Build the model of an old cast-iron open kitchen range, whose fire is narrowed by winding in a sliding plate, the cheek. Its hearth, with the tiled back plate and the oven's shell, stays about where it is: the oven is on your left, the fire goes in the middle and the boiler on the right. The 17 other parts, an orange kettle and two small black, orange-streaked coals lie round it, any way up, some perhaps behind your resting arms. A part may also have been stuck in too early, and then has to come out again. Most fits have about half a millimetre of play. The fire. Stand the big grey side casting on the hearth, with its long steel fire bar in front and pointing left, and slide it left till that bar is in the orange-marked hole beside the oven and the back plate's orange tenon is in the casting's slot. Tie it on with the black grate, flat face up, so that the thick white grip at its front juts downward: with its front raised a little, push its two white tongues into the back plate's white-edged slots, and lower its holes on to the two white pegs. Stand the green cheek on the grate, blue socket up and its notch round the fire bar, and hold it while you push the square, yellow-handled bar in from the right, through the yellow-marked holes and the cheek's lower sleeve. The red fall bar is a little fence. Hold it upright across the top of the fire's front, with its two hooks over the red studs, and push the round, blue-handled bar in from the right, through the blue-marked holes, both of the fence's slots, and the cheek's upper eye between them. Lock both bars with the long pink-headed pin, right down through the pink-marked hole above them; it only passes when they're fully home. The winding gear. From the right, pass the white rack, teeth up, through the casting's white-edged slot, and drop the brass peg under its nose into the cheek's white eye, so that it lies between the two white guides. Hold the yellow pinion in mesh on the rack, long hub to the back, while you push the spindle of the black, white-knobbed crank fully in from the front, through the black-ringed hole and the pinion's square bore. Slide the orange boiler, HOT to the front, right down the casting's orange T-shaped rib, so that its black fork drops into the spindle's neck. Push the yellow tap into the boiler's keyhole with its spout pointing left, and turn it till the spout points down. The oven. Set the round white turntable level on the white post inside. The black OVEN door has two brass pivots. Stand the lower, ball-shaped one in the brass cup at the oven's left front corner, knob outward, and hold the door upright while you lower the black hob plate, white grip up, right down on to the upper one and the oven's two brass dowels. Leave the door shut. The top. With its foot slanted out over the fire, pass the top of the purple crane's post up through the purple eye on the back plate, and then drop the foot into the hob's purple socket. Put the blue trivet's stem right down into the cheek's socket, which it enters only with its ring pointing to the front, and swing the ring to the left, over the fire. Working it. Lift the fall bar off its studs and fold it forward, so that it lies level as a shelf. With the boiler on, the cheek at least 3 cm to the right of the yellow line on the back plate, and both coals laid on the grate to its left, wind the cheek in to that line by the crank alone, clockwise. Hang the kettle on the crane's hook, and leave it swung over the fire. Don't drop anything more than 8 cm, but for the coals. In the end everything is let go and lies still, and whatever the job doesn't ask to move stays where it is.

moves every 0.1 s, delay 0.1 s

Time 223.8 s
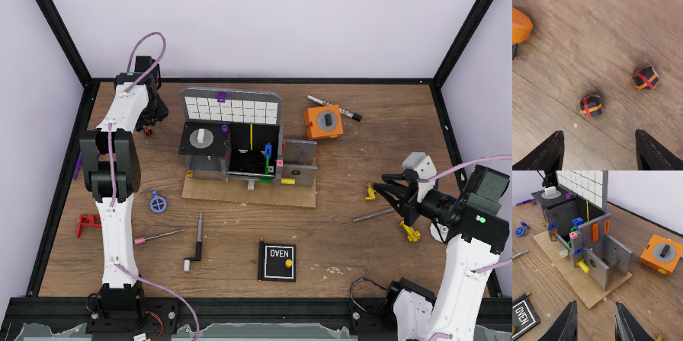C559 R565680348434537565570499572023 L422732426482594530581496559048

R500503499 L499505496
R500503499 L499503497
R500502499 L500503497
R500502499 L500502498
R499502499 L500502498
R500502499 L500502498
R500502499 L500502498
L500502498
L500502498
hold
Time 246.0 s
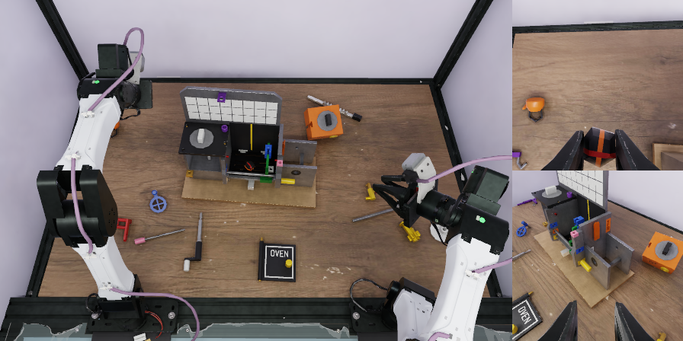C559 R565681348434537565570501571023 L428691417503575566600498498021

L516452433498498502500
L530476433499497503500
L545508439501497505500
L555531447502496506500
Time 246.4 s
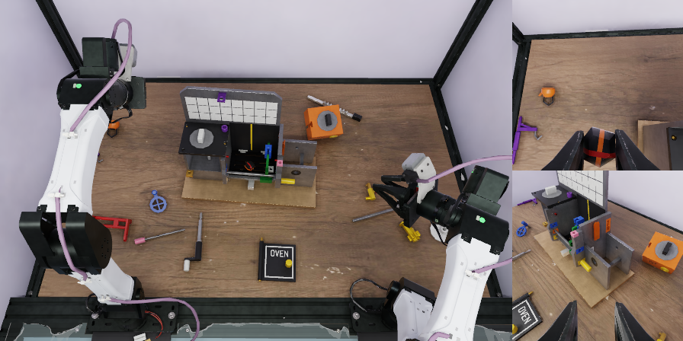C559 R565681348434537565570501571023 L433674401503572569600500496021

L554539458507493507500
L551535468512490507500
L549528472517488506500
L548523474519487505500
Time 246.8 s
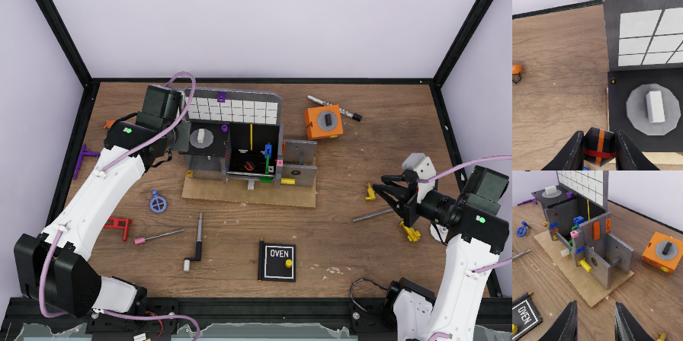C559 R565681348434537565570501571023 L456688385501573568599508490021

L546521474521486505500
L546522473521486505500
L547521474521485504500
L549522475520485503500
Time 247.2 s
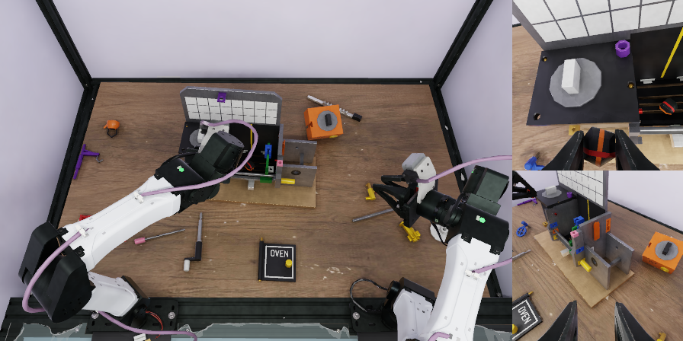C559 R565681348434537565570501571023 L477697375497562578598516491021

L544524479520486503500
L540524482521487503500
L515521509517488502500
L494519532513490501500
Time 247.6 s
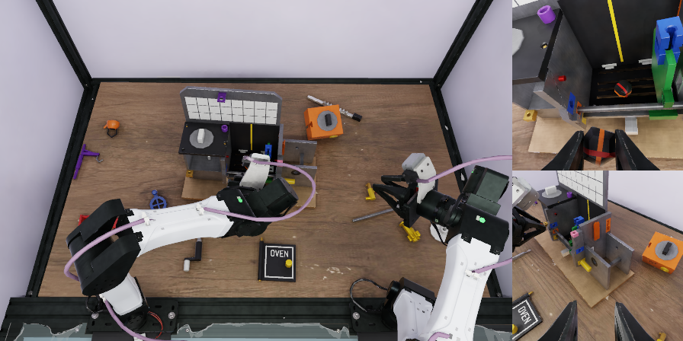C559 R565681348434537565570501571023 L496711367490553584597524496021

L480512545510491499500
L475512547508493501500
L483513535505497503500
L489514526503500504500
